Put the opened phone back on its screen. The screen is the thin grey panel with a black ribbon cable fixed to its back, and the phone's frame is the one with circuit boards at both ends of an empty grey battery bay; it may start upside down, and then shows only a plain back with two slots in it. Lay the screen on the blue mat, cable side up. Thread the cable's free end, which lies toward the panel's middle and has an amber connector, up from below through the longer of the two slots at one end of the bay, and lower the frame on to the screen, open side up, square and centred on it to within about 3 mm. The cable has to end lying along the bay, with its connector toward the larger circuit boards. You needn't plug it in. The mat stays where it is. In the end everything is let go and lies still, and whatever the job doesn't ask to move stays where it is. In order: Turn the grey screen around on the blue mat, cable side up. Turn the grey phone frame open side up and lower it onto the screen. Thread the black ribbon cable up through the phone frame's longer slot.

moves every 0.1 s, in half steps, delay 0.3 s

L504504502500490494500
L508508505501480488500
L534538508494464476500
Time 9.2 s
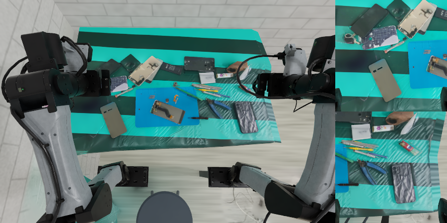C572 R580633313499590544600501500098 L444629314499587549600500502098

L557566512486452465500
L581594511477442460500
L591606514473434460500
L595616516470426464500
L595624518466422470500
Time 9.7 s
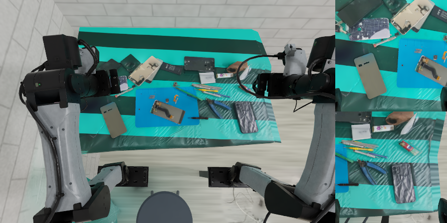C572 R580633313499590544600501500098 L454640314505591540597487518098

L595628518465420478500
L595626516465418484500
L593626512466418492500
L592626510468416500500
L594622508472418506500
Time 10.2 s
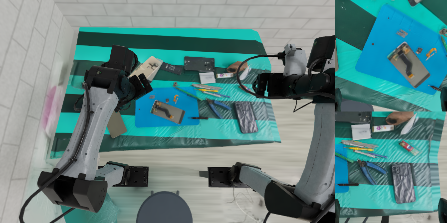C572 R580633313499590544600501500098 L477665315510598517580482557098

L594618506475420510500
L580592501483436513500
L566564498489450511500
L538522505499468508500
L513502509502478506500
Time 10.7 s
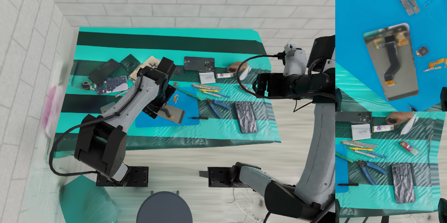C572 R580633313499590544600501500098 L498691314503600498551500586098

L498496506502486506500
L492496503500492506500
L490498501498494506500
L490498499497496508500
L490500497497498508500
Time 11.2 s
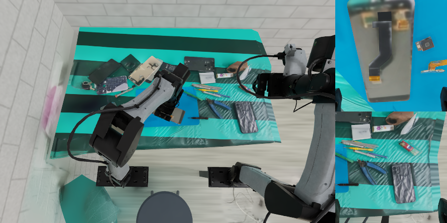C572 R580633313499590544600501500098 L504694315503600498540500592098

L490502495496498506500
L493504491496500504500
L496502494
hold
hold
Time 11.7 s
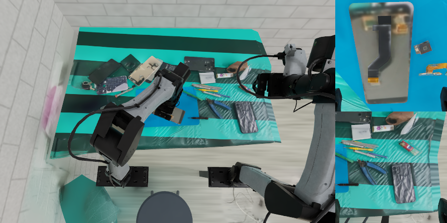C572 R580633313499590544600501500098 L504694315500600498538502592098

hold
hold
L502506504502500498495
L505510508504500498495
L506532506504500498487
L506554504504500498489
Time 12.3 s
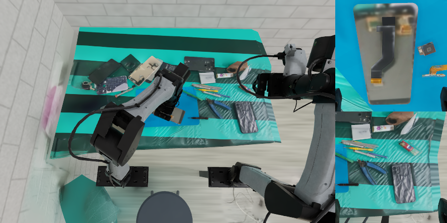C572 R580633313499590544600501500098 L503694315500600497538502592097

L500566494500500500491
L497566490
L500550494
L502536498502500498500
L504524502
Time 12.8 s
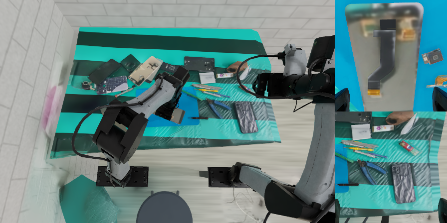C572 R580633313499590545600501500098 L503702315499600497538503592081

L502520500
L500516496
L498514494
L498512494
L499512492
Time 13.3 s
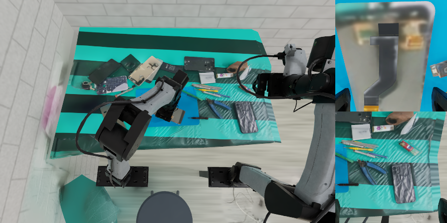C572 R580633313499590545600501500098 L503705315500600498538502592081

L498510494
L500506498
L500504498
L500504498
hold
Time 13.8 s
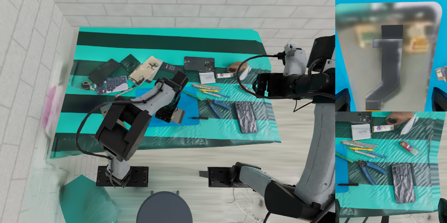C572 R580633313499590545600501500098 L503706314500600498538502593081

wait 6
L500502498500500500481
L500502498500500500481
L498502496498500500489
L500502498498500500493
L500502496498500500493
L500502496498500500493
hold
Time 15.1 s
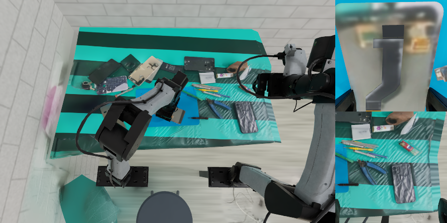C572 R580633313499590545600501500098 L503706315500600498538502593070

hold
L500494498
L500486498
L500466498
L500446498
L496426494
L494410496502502498490
L486408497504518496490
L480412499506534496490
L480434501504562496490
L482452505504582496490
L488464505504598496490
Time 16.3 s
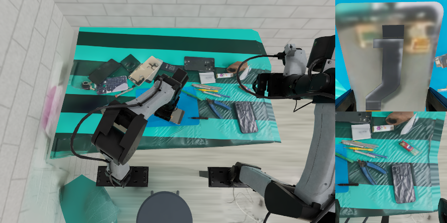C572 R580633313499590545600501500098 L501698312498600496543504590069

L492466505504606496490
L494468504504610494490
L494470504504612494490
L492472503504614494490
L492472503504614494490
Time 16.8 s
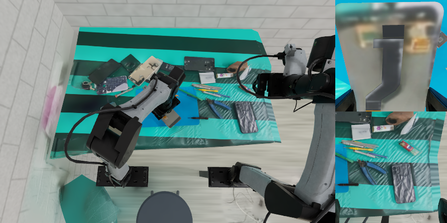C572 R580633313499590545600501500098 L498696311497600495583505556069

L494474504504616494490
L494472504506616494490
L496472504507616492490
L496472506507614492490
L497472510507614492490
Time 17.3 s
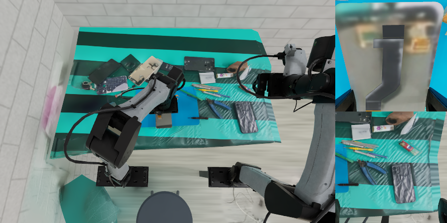C572 R580633313499590545600501500098 L496697310496600495600504493069

L497474512509614493490
L497474510509616493490
L497476512509616493490
L497474514509614491490
L499474516509614491490
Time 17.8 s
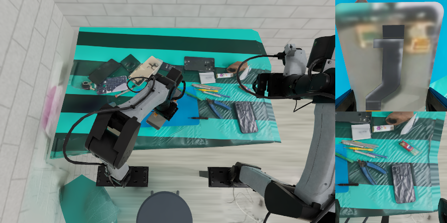C572 R580633313499590545600501500098 L494698309496600495573500432069

L501478516509600491490
L503482518511588491490
L505496518511560491490
L505508518511538491490
L505510514509520493490
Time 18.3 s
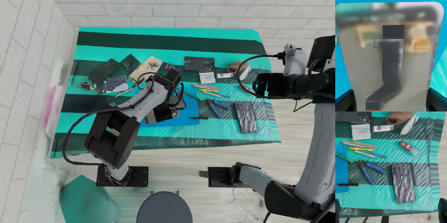C572 R580633313499590545600501500098 L492699310496600497520498402069

L503510512506512494490
L505502512506508494490
L505496512504506494490
L505492512504504494490
L505490510504502494490
